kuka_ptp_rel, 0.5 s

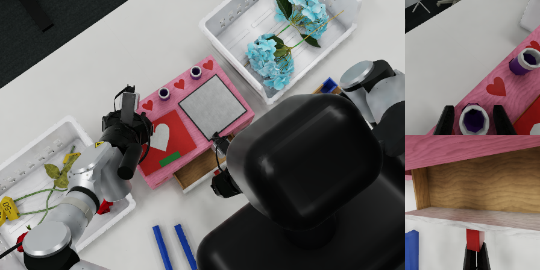R joints -43 -34 83 -105 -10 57 12, 170 -1 47, 22 33 -92, -3 -94 -34, 2. L joints -73 50 -93 -81 15 13 25, 441 93 119, 47 -47 -74, -70 -71 0, 48. Camera 104 121 1354, 15 -11 -98, -60 -80 0

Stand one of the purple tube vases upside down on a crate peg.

R: PTP_REL {A1 -3.43, A2 -0.24, A3 -1.30, A4 3.14, A5 -5.03, A6 -2.54, A7 -2.32}
R: GRIP(1.4)
L: GRIP(48.4)
